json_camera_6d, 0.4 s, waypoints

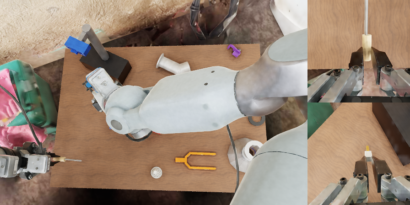R -156 -32 868, -35 -15 92, 75 -64 18, 9. L -273 160 826, 41 14 90, -6 99 -12, 12. Camera 967, -11 -26 -96
{"right": {"position": [-0.156, -0.032, 0.868], "rotation": [-0.560, -0.756, -0.341, 0.749, -0.637, 0.182], "gripper": 0.009}, "left": {"position": [-0.273, 0.160, 0.826], "rotation": [0.909, 0.007, -0.417, -0.063, 0.991, -0.120], "gripper": 0.012}}

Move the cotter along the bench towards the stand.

{"right": {"position": [-0.080, -0.011, 0.848], "rotation": [-0.540, -0.840, 0.055, 0.834, -0.525, 0.171], "gripper": 0.000}, "left": {"position": [-0.275, 0.142, 0.795], "rotation": [0.752, -0.350, -0.558, 0.303, 0.936, -0.179], "gripper": 0.000}}
